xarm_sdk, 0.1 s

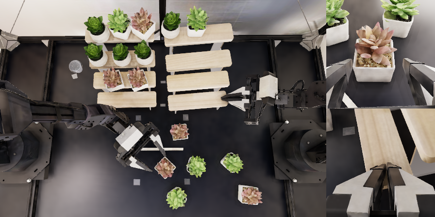R 168 -209 67, 11 86 -49, 99 -14 -1, 0. L -34 18 53, -65 -68 -34, -73 68 3, 57. Camera -4 -4 713, 21 0 -98, 0 -100 0
right.set_servo_cartesian([167.9, -209.0, 66.8, -179.0, -60.6, 81.4])
right.set_gripper_position(0)
left.set_servo_cartesian([-33.9, 17.7, 53.4, 174.5, -69.7, -128.0])
left.set_gripper_position(838)

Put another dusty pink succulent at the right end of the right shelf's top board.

right.set_servo_cartesian([165.8, -210.8, 61.8, -178.8, -59.4, 81.5])
left.set_servo_cartesian([-32.5, 13.3, 56.4, 177.6, -70.0, -131.0])
left.set_gripper_position(850)
